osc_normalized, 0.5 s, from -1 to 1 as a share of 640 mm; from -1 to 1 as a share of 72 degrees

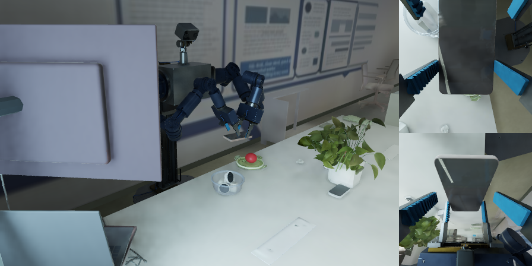R 429 38 241, 14 46 -88, -96 27 -1, 88. L 446 98 215, -9 -33 -94, -96 27 0, 84. Base. Camera 1390 -1149 783, -67 65 -34, 70 72 0

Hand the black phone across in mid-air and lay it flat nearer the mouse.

[-0.002, 0.009, -0.037, 0.002, 0.004, -0.005, -0.91, 0.000, -0.001, 0.002, -0.003, 0.001, -0.003, -0.48, 0.000, 0.000, 0.000]
